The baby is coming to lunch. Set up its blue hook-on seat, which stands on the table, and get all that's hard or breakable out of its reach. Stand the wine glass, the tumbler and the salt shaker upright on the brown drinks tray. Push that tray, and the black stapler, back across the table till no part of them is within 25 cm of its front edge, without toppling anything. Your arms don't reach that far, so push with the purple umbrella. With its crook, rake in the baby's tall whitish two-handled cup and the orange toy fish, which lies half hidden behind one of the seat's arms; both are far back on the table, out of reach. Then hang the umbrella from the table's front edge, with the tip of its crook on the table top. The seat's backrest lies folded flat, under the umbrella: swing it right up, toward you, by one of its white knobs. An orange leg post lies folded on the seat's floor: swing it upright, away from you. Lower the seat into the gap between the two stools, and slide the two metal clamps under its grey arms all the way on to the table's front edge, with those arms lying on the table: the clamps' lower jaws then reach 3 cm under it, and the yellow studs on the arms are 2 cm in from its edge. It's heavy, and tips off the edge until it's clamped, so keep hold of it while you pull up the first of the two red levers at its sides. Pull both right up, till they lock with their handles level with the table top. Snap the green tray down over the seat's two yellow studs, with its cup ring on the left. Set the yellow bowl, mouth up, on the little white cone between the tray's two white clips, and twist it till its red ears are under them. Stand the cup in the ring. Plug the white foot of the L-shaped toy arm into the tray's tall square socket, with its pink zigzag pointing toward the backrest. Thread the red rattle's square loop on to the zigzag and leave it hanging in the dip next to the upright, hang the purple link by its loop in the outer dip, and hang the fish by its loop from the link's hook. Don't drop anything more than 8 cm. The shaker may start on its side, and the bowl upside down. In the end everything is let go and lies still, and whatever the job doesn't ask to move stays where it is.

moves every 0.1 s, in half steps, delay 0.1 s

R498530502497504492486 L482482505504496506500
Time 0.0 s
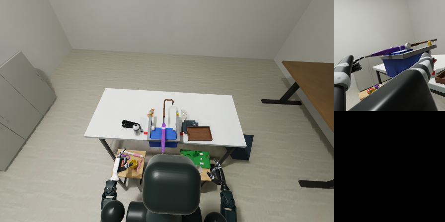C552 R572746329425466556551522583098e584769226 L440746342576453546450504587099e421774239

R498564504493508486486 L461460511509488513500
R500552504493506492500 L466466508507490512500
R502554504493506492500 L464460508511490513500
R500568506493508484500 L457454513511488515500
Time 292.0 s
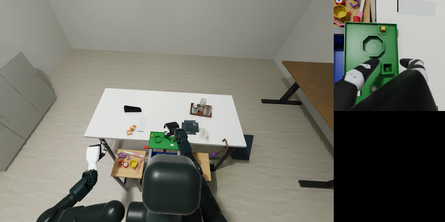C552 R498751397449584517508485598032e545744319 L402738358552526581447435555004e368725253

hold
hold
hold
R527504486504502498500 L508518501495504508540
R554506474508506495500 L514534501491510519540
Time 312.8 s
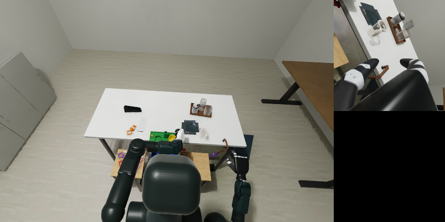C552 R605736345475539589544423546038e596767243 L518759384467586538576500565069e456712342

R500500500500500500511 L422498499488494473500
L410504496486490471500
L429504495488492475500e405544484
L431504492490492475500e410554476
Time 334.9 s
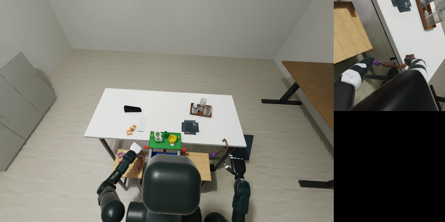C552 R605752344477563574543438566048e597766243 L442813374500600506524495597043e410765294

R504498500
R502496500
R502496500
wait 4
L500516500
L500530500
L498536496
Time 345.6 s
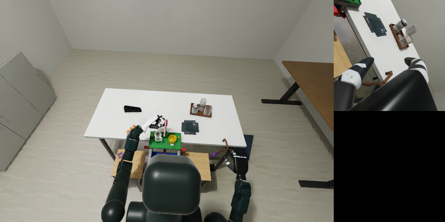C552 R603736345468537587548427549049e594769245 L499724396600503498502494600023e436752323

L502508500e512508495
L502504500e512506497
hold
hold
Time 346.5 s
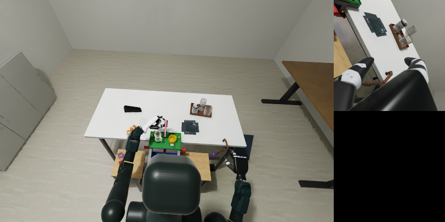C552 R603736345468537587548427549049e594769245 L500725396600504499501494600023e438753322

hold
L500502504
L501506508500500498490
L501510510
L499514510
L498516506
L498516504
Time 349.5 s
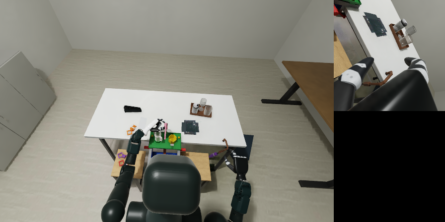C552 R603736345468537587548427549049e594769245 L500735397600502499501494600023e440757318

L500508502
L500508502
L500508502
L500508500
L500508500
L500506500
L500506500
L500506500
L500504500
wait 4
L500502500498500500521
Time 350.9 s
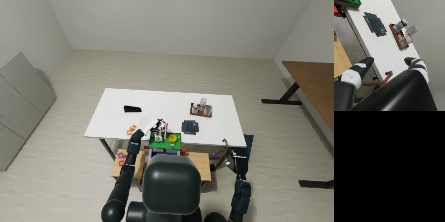C552 R603736345468537587548427549049e594769245 L500735397600502499501493600023e441757318

L498502500498500500521
L500502500498500500510
L504488496
L504484496
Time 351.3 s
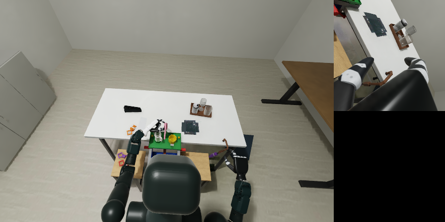C552 R603736345468537587548427549049e594769245 L499738398600503500500496600032e440757318

L502490498
L502492498
L482488493
L463484488
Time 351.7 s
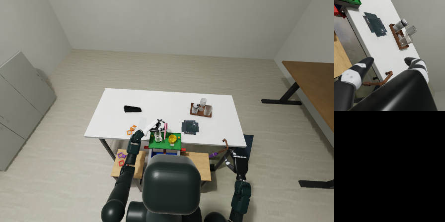C552 R603736345468537587548427549049e594769245 L499737397600503499501495600033e440757318

L466488494
L468494496
L471496492
L471494492
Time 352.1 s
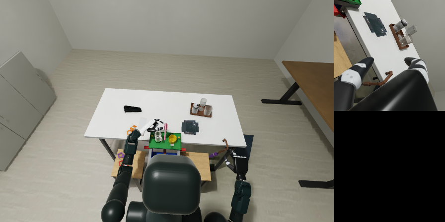C552 R603736345468537587548427549049e594769245 L494734395600503499501495600033e436757318

L472496494
L480498495
L484500497
L484500497
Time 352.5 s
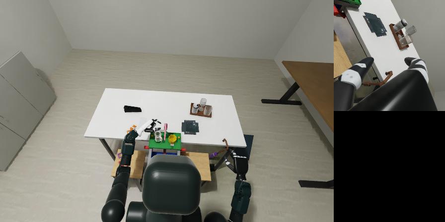C552 R603736345468537587548427549049e594769245 L490733394600503499501494600033e434758317

L484498495e502504496
L482498495e504504496
L484496499
L494500498
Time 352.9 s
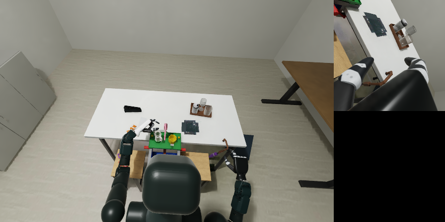C552 R603736345468537587548427549049e594769245 L487732393600502499501495600033e433758316

hold
L498504500
L498504500
hold
hold
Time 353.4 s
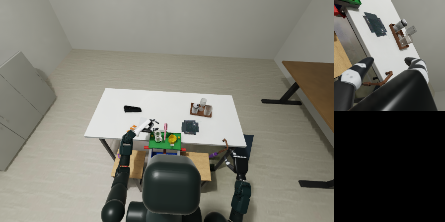C552 R603736345468537587548427549049e594769245 L486732393600502499501495600033e433758316

hold
hold
hold
L483522489499498510522
L466542478495494520522
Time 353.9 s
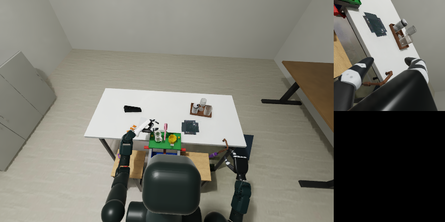C552 R603736345468537587548427549049e594769245 L486733393600503499501495600038e432759315

L454556473493492522511
L450558471495492522500
L454558471495492522500
L454558471494492524500
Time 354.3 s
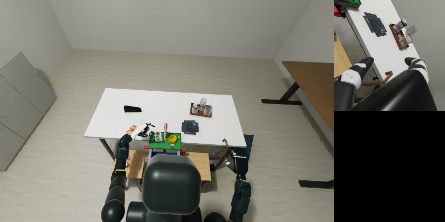C552 R603736345468537587548427549050e594769245 L478742388598517505496497600051e426762310

L452556469494492524500e482518465
L452554471495492522500e488520465
L454548471495492518500
L454552471495492520500
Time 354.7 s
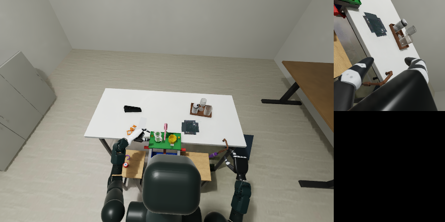C552 R603736345468537587548427549050e594769245 L469753383594534509491500600051e422765303

L452554471495492522500
L452556469493492522500e488516463
L454558467494494524500e494516462
L458552469495494520500
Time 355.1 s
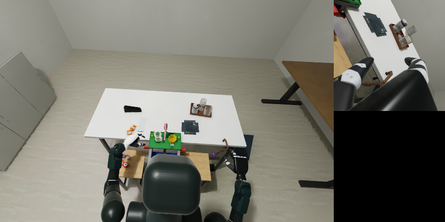C552 R603736345468537587548427549050e594769245 L459764378586549513485502599052e417767296

L458550471495494520500
L456554469493494522500
L456554469493494522500
L458556467493494522500e495512460
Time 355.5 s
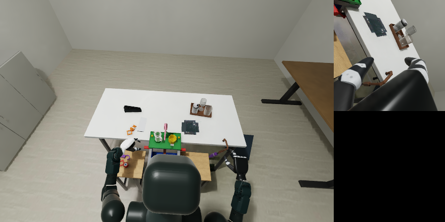C552 R603736345468537587548427549050e594769245 L450773373578561516479502598052e415769289

L456558467496494524500e501514460
L462554466495494520500
L462554468495494520500
L458556469495494522500
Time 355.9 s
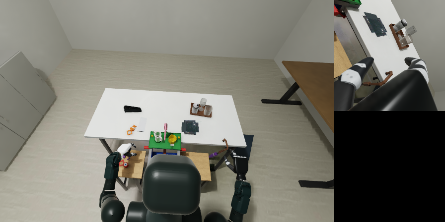C552 R603736345468537587548427549050e594769245 L441784367566573517474502596052e414771282

L460554471495494520500
L462554468493494520500e506510464
L460556469493494520500e512512465
L464556468493494518500
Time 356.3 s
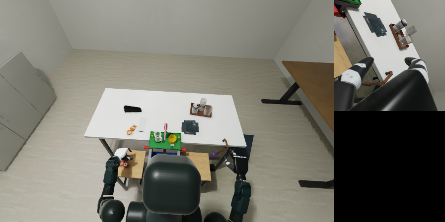C552 R603736345468537587548427549050e594769245 L433794362552583517469500595052e413773275

L477536479495496510500
L479536479495496510500
L473536482497496516500
L475540480495496514500
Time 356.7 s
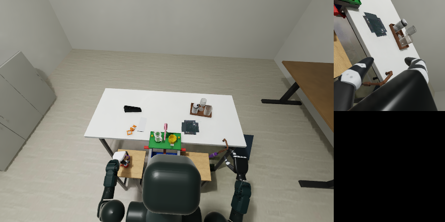C552 R603736345468537587548427549050e594769245 L426801358542589518464498593052e414774270

L481536479495496510500e515508481
L485526485497498508500e517508485
L493522488498498504500
L489518493498498504500
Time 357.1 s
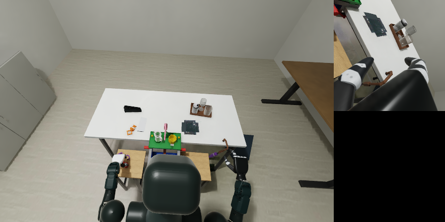C552 R603736345468537587548427549050e594769245 L422807355535592516463498593052e416775266

L489516493498498504500
L492514495498500506500
L494514494
L493514492498500504500
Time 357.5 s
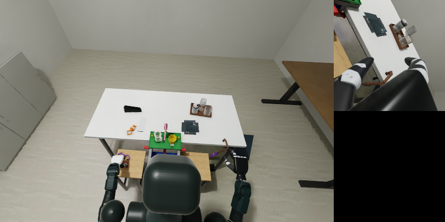C552 R603736345468537587548427549050e594769245 L420809354531594516461497592052e416775265

L491514493
L498508496
L500506498e508504499
hold
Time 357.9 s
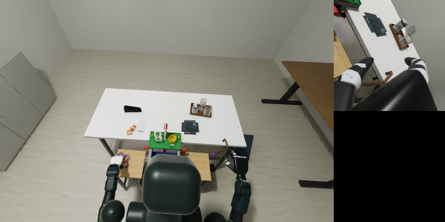C552 R603736345468537587548427549050e594769245 L418811353530594516461497592052e416775264

L504502500
hold
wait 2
L502516502
L504530504
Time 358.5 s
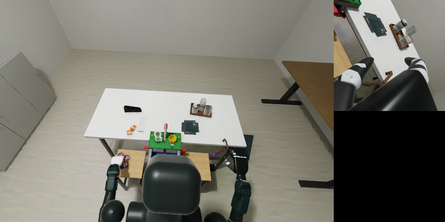C552 R603736345468537587548427549050e594769245 L419812353530594516462497592052e417776264

L506534502
L506522498
L504518500
L504518500
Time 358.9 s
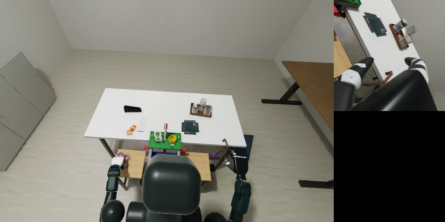C552 R603736345468537587548427549050e594769245 L419816353530594516461497592052e418776264

L504518498
L506518500
L506518500
L506518498
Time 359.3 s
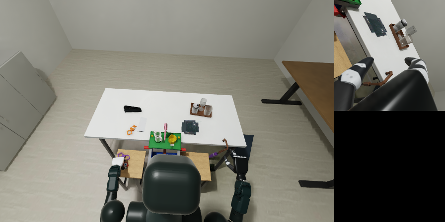C552 R603736345468537587548427549050e594769245 L419819353530594516461497592052e419776264

L504510500
L502506500
L502502500500500500470
L504500500500500500470
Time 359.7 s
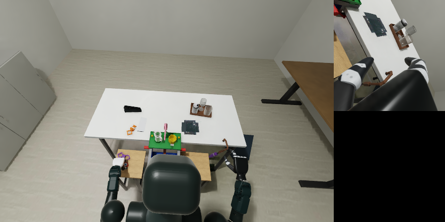C552 R603736345468537587548427549050e594769245 L419821353530594516461497592046e420777264

L504500500500500500490
L502500500500500500491
L502500500500500500491
L502500500500500500491
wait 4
L498474502
L496446504502500500490
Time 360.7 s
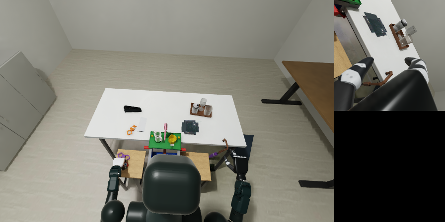C552 R603736345468537587548427549050e594769245 L419821353530594515461498592039e420777264

L498432506508502503490
L500434504510504505490
L520444503518512507490
L536450504527520510490
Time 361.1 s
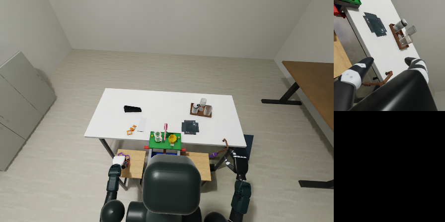C552 R603736345468537587548427549050e594769245 L422810353529594518464493593039e419776263

L542458497529522512490
L544460495529524510490
L546458495529522510490
L546456495529522512490
